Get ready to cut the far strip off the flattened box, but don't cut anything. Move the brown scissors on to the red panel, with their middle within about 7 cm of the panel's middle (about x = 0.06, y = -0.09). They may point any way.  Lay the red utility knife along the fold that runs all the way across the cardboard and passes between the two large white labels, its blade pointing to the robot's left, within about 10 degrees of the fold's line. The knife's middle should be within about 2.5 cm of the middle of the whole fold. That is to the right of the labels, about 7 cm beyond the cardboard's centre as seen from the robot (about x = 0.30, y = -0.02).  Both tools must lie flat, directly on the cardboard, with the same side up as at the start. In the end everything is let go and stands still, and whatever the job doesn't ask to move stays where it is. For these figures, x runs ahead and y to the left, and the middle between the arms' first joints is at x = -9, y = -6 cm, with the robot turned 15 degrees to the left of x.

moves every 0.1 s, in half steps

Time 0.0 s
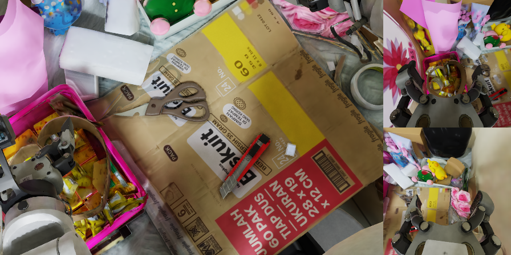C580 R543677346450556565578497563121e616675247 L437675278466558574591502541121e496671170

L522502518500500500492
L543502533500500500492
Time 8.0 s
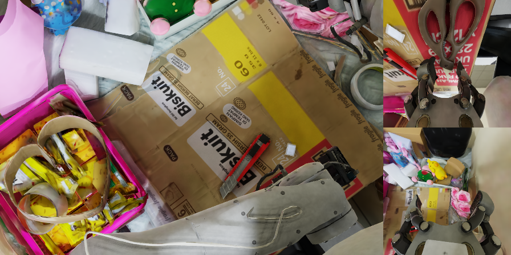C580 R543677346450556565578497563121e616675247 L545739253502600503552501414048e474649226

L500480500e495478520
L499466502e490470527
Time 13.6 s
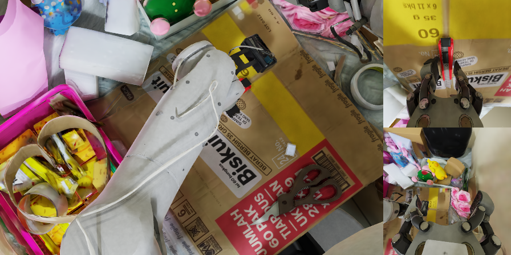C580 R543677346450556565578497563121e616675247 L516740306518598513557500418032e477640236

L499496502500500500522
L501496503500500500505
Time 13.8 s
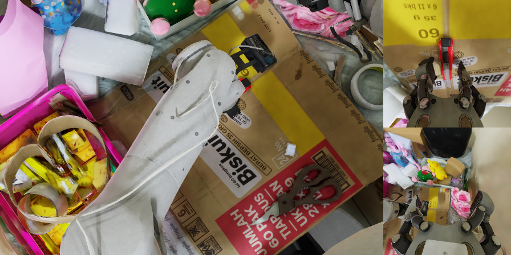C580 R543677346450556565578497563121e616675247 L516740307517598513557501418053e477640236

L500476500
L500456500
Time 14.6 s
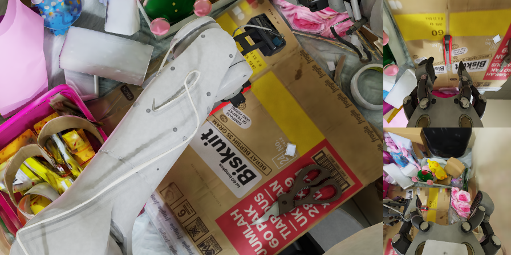C580 R543677346450556565578497563121e616675247 L516718307517598513557501418053e467633235

hold
hold
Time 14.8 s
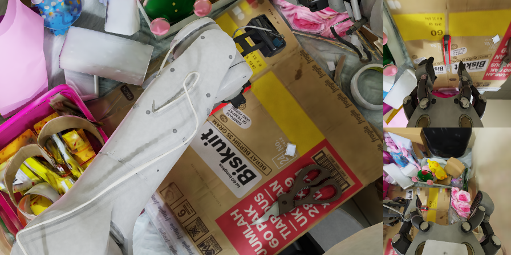C580 R543677346450556565578497563121e616675247 L516718307517598513557501418053e467634235

hold
hold
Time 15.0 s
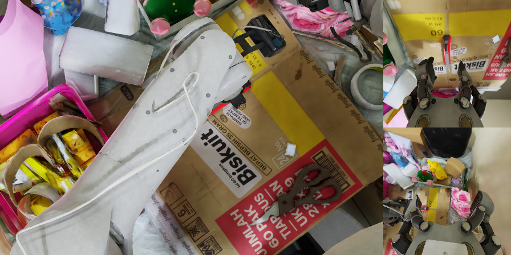C580 R543677346450556565578497563121e616675247 L516718307517598513557501418053e467634235

hold
hold
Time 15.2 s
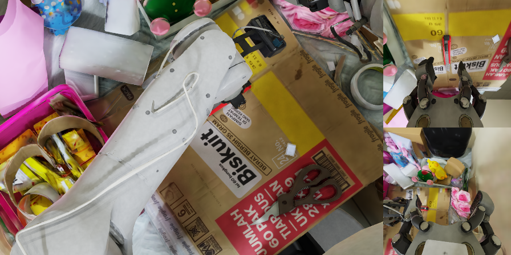C580 R543677346450556565578497563121e616675247 L516718307518598513557501418053e467634234

hold
hold
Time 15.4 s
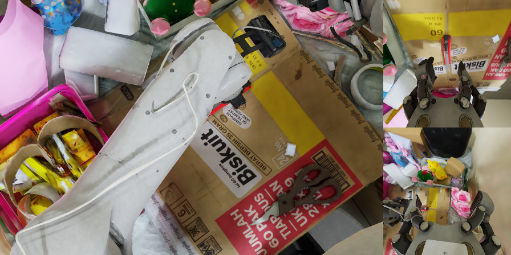C580 R543677346450556565578497563121e616675247 L516718307518598513557500418053e467634234

hold
hold
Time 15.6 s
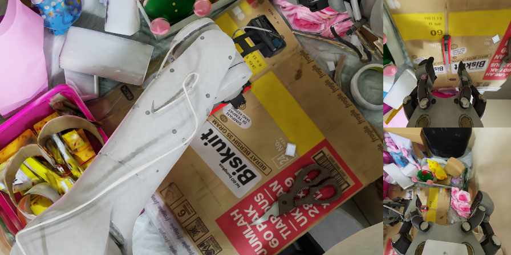C580 R543677346450556565578497563121e616675247 L516718307518598513557500418053e467634234

hold
hold
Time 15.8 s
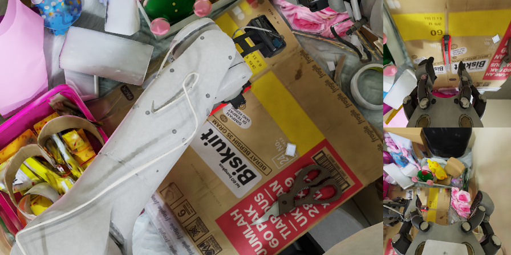C580 R543677346450556565578497563121e616675247 L516718307518598513557500418053e467634234

done
